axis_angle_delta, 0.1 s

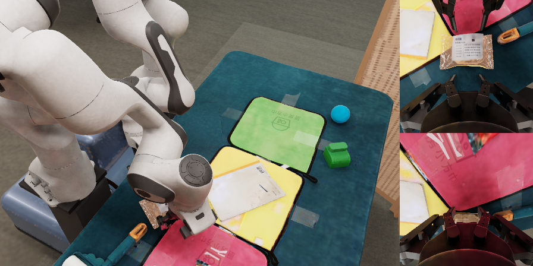R 354 -206 29, -25 12 -96, -46 -89 0, 59. L 230 -131 25, 28 -14 -95, -49 -87 -1, 55. Camera 653 -623 904, -34 61 -72, 87 48 0

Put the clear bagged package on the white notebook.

right position: 0.3 0.4 -0.6; rotation: 0.20 -0.23 -0.95 0.7; gripper: 6.0
left position: 0.4 -0.6 -0.8; rotation: -0.59 -0.31 0.75 1.5; gripper: 5.6
